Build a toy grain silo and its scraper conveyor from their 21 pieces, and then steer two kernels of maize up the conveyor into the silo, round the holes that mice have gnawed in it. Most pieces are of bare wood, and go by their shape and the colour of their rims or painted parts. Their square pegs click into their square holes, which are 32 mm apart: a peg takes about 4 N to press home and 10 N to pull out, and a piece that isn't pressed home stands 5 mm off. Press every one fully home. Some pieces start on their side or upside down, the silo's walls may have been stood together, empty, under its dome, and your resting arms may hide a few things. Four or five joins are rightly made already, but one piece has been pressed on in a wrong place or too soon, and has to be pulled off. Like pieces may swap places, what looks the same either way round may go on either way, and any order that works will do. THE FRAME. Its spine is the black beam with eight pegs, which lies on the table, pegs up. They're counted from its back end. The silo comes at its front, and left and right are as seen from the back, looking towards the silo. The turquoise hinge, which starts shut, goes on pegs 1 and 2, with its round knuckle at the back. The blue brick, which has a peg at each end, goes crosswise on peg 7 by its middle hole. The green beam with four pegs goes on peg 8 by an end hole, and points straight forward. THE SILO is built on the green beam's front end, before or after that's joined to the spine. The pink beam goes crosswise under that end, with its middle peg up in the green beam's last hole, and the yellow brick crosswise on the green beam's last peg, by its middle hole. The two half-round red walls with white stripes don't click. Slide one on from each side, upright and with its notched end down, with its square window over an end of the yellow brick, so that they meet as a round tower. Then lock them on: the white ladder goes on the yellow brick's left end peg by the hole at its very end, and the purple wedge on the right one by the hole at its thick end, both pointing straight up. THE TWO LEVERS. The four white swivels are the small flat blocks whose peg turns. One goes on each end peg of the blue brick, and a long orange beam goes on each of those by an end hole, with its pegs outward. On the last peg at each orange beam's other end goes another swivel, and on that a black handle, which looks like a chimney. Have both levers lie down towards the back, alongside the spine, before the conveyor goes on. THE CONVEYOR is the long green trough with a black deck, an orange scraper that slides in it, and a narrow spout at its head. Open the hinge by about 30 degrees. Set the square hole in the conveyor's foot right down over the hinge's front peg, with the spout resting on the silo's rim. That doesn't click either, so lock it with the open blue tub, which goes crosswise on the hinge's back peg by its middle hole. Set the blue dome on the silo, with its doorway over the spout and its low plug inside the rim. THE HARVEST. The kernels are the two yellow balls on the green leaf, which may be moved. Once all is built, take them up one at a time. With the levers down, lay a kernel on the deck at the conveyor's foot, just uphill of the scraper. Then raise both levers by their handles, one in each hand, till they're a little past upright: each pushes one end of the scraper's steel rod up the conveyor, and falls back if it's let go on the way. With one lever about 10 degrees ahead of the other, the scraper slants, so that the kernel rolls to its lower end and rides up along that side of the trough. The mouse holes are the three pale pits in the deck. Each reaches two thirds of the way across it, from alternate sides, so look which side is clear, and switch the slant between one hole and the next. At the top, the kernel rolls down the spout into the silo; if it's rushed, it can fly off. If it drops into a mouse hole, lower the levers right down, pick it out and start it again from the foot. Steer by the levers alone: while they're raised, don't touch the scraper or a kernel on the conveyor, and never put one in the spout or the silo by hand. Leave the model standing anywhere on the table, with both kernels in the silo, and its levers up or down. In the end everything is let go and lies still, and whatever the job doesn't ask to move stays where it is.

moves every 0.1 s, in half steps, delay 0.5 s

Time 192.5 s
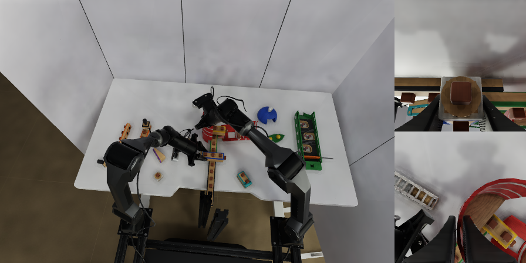C560 R512706381473589538579498561006 L514738356570571494508500600031

R504500504
R506500506
R506500506
R504500504
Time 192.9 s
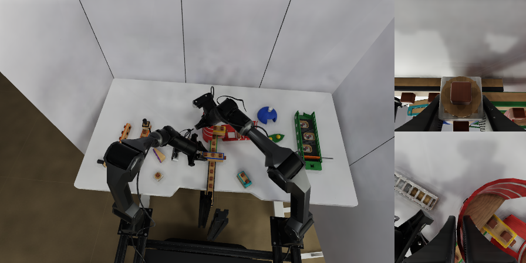C560 R512706381473589538579498561006 L514738356570571494508500600031

hold
hold
hold
R506500498
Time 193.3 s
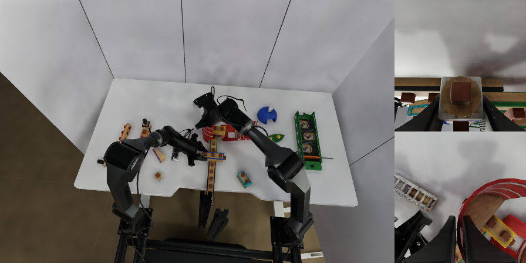C560 R513706382473589538580499560006 L514738356570571494508500600031

R512500497
R510500497
R508500497
R506500498
R504500498
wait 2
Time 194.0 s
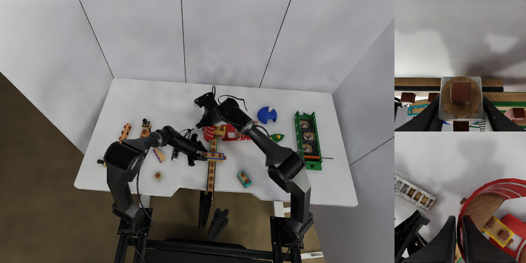C560 R514706382474589538580499559006 L514738356570571494508500600031

hold
hold
hold
R500500500500500500519
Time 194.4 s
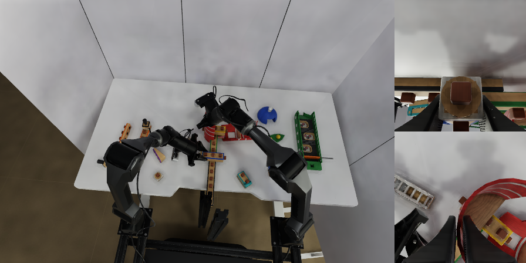C560 R515706382474589538580498559006 L514738356570571494508500600031

R500500500500500500519
R500500500500500500514
hold
hold
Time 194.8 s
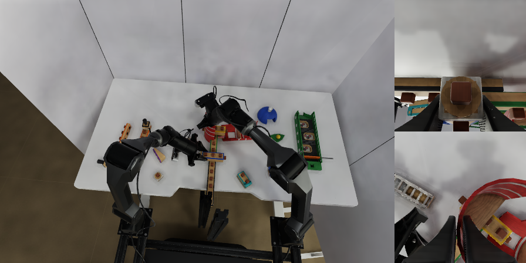C560 R515706382474589538580498560006 L514738356570571494508500600031

hold
hold
R503482492
R511464485
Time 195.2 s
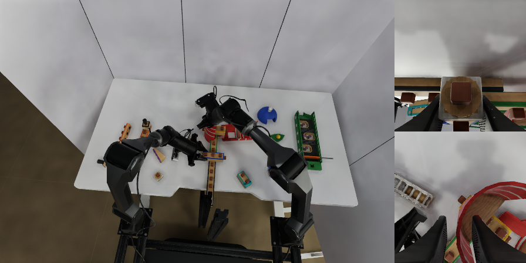C560 R515706382474589538580498559023 L514738356570571494508500600031

R530436470502502500500
R545414457504506500500
R588444474512532499500
R626486495518556495500
R640544524528570494500
R638572549536574495500
R616592552540562505500
